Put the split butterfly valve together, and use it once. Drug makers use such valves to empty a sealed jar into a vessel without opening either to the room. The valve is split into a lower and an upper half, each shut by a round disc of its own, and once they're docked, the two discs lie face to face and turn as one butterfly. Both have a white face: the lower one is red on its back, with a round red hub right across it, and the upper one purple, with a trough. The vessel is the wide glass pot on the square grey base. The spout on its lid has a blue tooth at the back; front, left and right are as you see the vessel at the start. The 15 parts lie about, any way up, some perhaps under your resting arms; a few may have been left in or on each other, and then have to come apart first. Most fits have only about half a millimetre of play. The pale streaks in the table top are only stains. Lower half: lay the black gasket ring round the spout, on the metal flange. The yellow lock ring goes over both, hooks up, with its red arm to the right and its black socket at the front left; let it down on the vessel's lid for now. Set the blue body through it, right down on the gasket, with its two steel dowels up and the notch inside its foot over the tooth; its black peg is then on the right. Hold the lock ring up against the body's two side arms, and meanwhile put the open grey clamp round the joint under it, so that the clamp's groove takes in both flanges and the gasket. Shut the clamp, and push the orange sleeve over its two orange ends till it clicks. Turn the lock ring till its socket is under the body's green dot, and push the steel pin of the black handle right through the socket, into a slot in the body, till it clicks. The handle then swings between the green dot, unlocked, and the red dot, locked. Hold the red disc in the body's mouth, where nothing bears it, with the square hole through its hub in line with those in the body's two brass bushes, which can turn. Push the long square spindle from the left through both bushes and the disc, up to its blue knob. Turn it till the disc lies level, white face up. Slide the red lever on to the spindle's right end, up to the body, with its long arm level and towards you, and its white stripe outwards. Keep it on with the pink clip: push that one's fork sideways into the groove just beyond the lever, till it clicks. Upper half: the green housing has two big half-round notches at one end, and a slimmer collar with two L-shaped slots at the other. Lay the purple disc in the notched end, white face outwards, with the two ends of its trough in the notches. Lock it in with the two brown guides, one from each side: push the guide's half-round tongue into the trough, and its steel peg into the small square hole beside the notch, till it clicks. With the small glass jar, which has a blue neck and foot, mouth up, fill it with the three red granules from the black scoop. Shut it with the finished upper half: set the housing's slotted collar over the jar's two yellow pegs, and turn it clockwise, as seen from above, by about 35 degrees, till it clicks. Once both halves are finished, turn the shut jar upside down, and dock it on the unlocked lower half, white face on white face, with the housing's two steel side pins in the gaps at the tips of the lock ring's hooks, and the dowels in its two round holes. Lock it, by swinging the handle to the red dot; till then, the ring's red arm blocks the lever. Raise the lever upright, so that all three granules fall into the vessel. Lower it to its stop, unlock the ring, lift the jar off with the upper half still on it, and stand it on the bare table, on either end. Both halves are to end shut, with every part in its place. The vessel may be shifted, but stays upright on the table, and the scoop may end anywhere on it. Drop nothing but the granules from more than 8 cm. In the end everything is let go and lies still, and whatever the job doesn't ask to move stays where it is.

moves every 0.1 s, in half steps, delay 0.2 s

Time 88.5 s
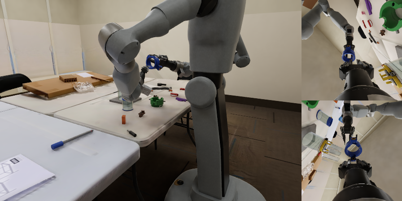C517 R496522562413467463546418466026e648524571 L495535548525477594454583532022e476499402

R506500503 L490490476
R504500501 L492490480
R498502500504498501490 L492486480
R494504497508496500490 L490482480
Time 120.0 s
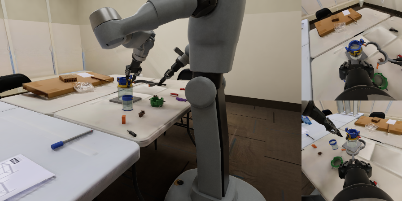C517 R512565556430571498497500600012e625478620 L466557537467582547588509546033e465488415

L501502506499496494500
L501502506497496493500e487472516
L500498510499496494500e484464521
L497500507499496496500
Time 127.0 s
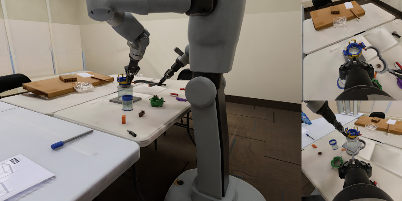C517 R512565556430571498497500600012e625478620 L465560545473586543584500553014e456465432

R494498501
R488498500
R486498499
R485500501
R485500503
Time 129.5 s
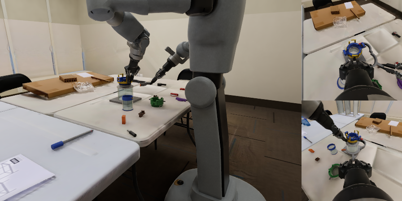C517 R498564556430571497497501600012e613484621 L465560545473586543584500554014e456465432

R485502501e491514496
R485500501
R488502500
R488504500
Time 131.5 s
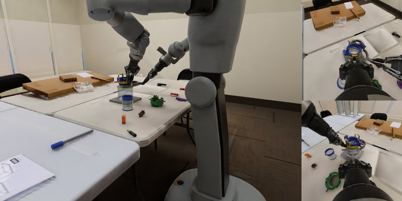C517 R485564555430571498497501600012e602489621 L465560545473586543584500554014e456465432

R486500499
R485500501e479494502
R485500503e481492502
R484498501
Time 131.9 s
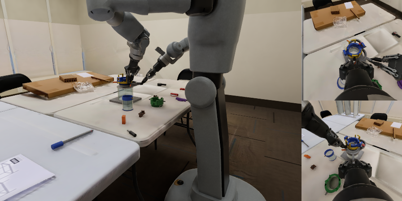C517 R483564555430571498497501600012e600490620 L465560545473586543584500554014e456465432

R484498499
R485498501
R489498502
R494498501
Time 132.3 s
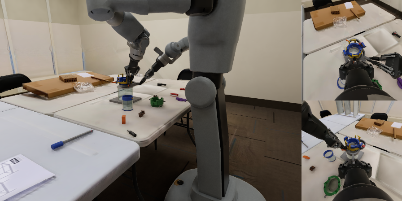C517 R481564555430572498497501600012e597489621 L465560545473586543584500554014e456465432

R496498501
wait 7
R496498499
R494498499
R492498498
R492498500
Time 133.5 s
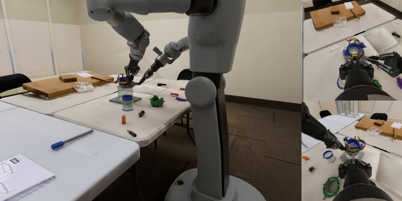C517 R479564556430572498497500600012e596489621 L465560545473586543584500554014e456465432

R492498500
R490498500
R490498500
R492498498
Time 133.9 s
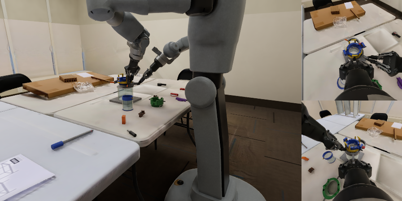C517 R478564556430572498497500600012e595489620 L465560545473586543584500554014e456465432

R492498498e485492501
R490498498e483490503
R490500500
R492500500
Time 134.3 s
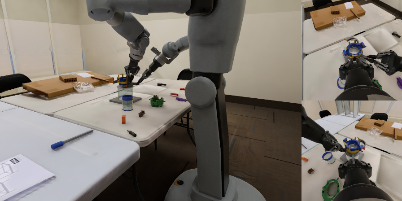C517 R477564556430572498497500600012e593489620 L465560545473586543584500554014e456465432

R492498500
R492498500
R494498501
R494498501
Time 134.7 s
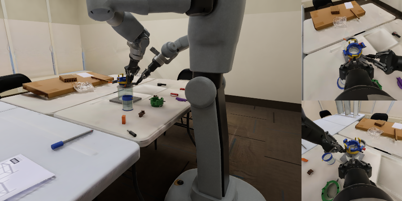C517 R475564555430572498497500600012e591489621 L465560545473586543584500554014e456465432

R496498501
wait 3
L500500500500500500520
L500500500500500500520
L500500500500500500518
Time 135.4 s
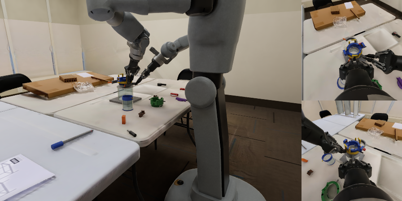C517 R474564555430572498497501600012e591489620 L465560545473586543584500554015e456465432

L500500500500500500506
hold
hold
hold
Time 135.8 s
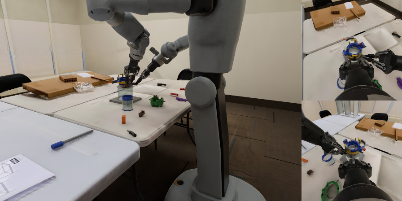C517 R474564555430572498497501600012e591489620 L465560545473586543584500554033e456465431

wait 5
L506480491
L512462480
L511428474504508503466
L512408468506516503466
L483410482510524502477
L460424498510532502500
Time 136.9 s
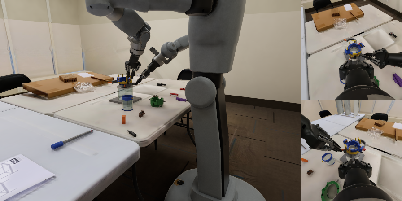C517 R474564555430572498497501600012e591489620 L466551540474586544586500551013e457461425

L448458504506520503500
L459484510504508503500e503466494
L471498513502506500500e500462508
L465496512502506502500
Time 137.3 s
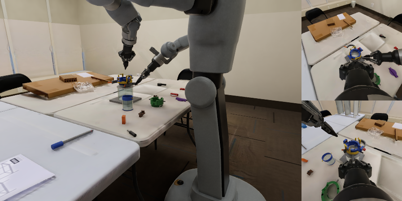C517 R474564555430572498497501600012e591489620 L461538540482583553594499535000e460456413

L467498510502506500500
L469500510502506500500
L469500510502506500500e500464512
L471504511502506500500e499458518
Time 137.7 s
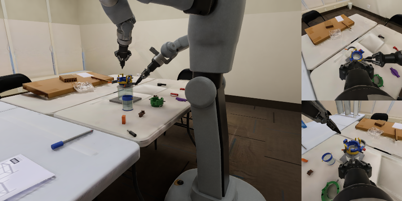C517 R474564555430572498497501600012e591489620 L455538543484582555596498529000e460451414

L467504512
L471510513500504502500
L475508515502506500500
L473510513502506500500e499468524
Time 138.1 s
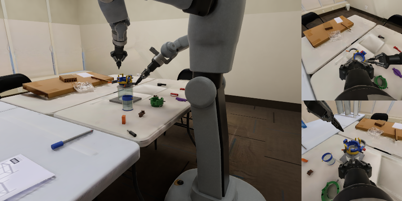C517 R474564555430572498497501600012e591489620 L450538546486581557597499525000e460446417

L471510513e498460530
L467506514500504502500
L471512515502506500500
L473514515502504500500
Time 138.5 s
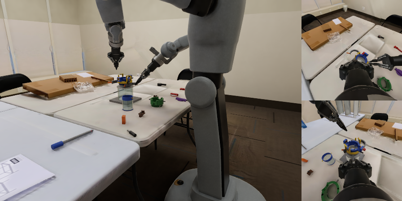C517 R474564555430572498497501600012e591489620 L446540549489580558598498521000e460442422

L477518514500504500500e498480532
L478514518502506502500e499474536
L473510515
L473514513502504500500
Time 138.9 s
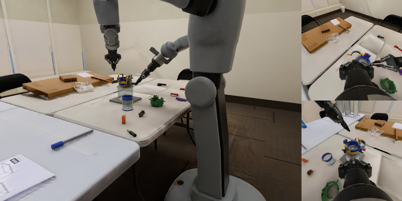C517 R474564555430572498497501600012e591489620 L442542553492580560599498516000e459441427

L477514516502506500500
L482512507e500492522
L488512512500502500500e499490524
L487514516502504500500
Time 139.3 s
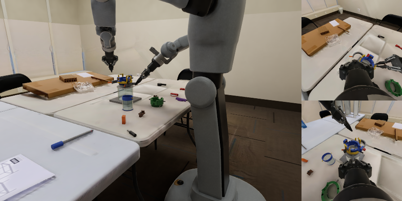C517 R474564555430572498497501600012e591489620 L438545556493579561599499513000e458440432

L480518519502504502500
L481522515500504500500
L484520519502506500500
L480518517
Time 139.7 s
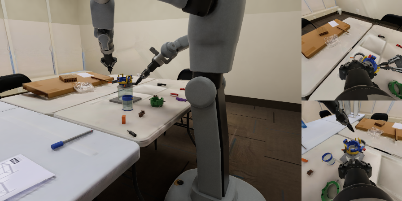C517 R474564555430572498497501600012e591489620 L436547560495578562600499509000e457440437

L485518513500504500500
L488512510
L488514510502502502500
L492516511502504500500
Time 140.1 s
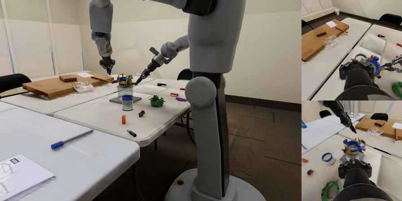C517 R474564555430572498497501600012e591489620 L433550563497578563600499506000e457443441

L496518509
L492514511500502500500
L494512509
L494510509500502502500
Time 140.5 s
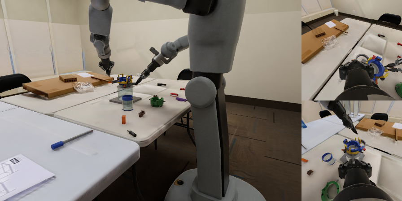C517 R474564555430572498497501600012e591489620 L432553566499577564600499503000e456445444

L495510507502502502500
L497510507
L497510504500502500500
L497508506
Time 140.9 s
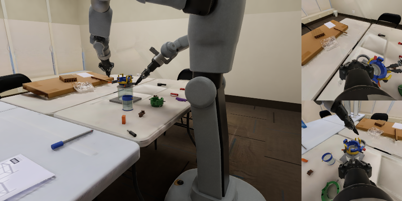C517 R474564555430572498497501600012e591489620 L431555568499577564600500502000e456446447

L497508506
L497510506500502500500
L497508506
L495508505500502500500
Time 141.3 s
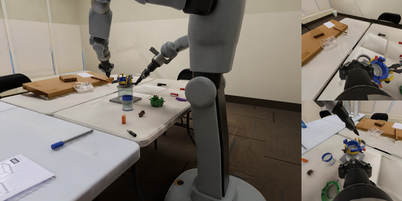C517 R474564555430572498497501600012e591489620 L431556569500577564600500501000e456447448

L497508506
L497508506
L497508504502502500500
L497508506
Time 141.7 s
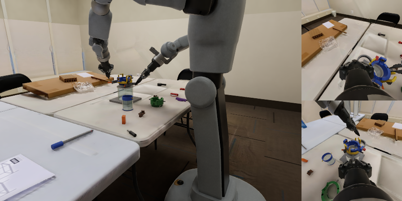C517 R474564555430572498497501600012e591489620 L430557570500577564600500499000e456448450

L496508501
hold
hold
hold
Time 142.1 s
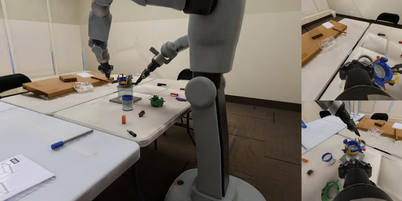C517 R474564555430572498497501600012e591489620 L430559571501576565600500498000e456449451

hold
L501510506
L501518515
L502524519
L499512514
L497510507
